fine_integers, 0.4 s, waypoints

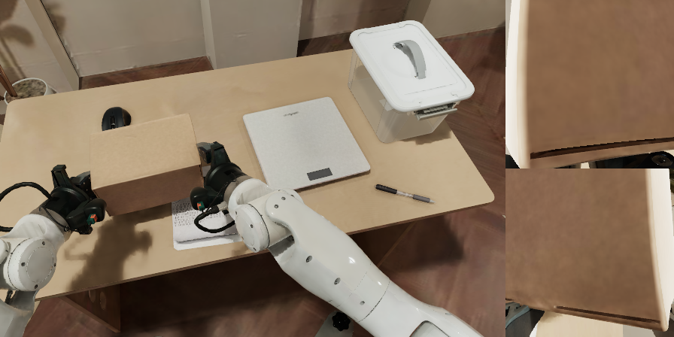R 538 66 136, 77 44 -45, 49 5 87, 73. L 539 286 135, 86 -27 -44, -48 -7 -88, 0. Camera 89 15 791, 55 -7 -84, -13 -99 0
53821,6623,13621,13852,19159,13235,7346,53873,28600,13456,-15439,16965,-12267,0

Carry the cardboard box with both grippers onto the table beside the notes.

51488,13819,13457,13854,19205,13355,7203,52320,34620,13477,-15196,17062,-12490,0
